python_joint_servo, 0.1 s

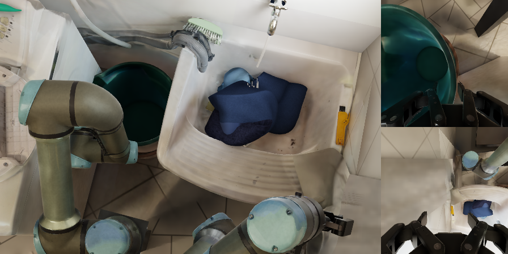R joints 54 -119 54 -48 -101 -36, 174 -233 875, 18 -37 -91, 6 93 -36, 88. L joints 102 -37 136 -193 -96 -52, 364 398 -34, 9 -9 -99, -90 42 -12, 45. Camera 78 -9 1895, 19 5 -98, 25 -97 0
right.servo_j([0.940, -2.081, 0.947, -0.833, -1.763, -0.628])
right.gripper.move(0.088)
left.servo_j([1.785, -0.646, 2.369, -3.375, -1.683, -0.908])
left.gripper.move(0.045)

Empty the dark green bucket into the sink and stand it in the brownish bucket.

left.servo_j([1.786, -0.701, 2.390, -3.339, -1.682, -0.907])
